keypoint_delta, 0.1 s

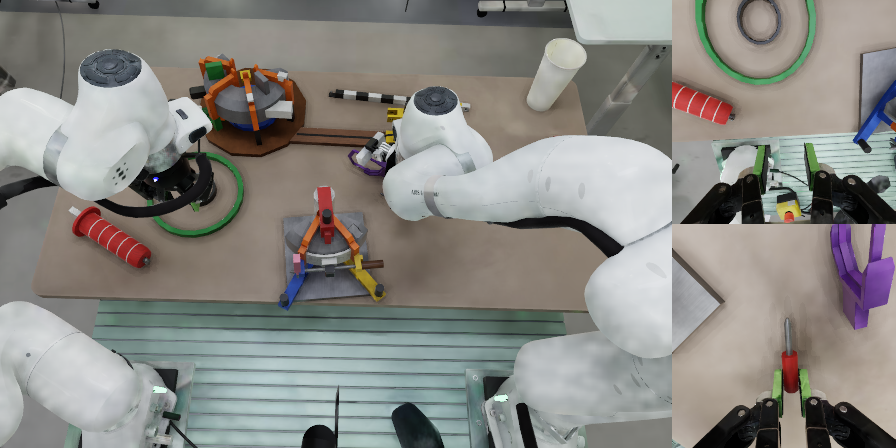R 164 1006 532, 0 100 -1, 52 1 85, 14. L -255 829 438, 0 100 0, 100 0 -2, 40. Camera 1036, 1 90 44, 100 -1 0

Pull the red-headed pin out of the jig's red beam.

R500508501507500512492500488 L500500500505500500496500500
